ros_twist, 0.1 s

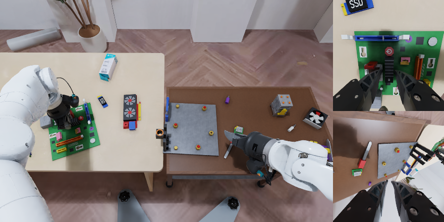R 415 -136 134, 58 48 -66, -17 86 48, 17. L 480 480 29, 0 0 -100, -91 -41 0, 34. Camera 85 64 814, 51 3 -86, 5 -100 0

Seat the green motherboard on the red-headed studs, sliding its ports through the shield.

right_twist: {linear: {x: 0.000, y: 0.000, z: 0.000}, angular: {x: 0.00, y: 0.00, z: 0.00}}
right_gripper: {position: 0.016}
left_twist: {linear: {x: 0.001, y: -0.005, z: 0.002}, angular: {x: 0.01, y: 0.02, z: -0.02}}
left_gripper: {position: 0.000}
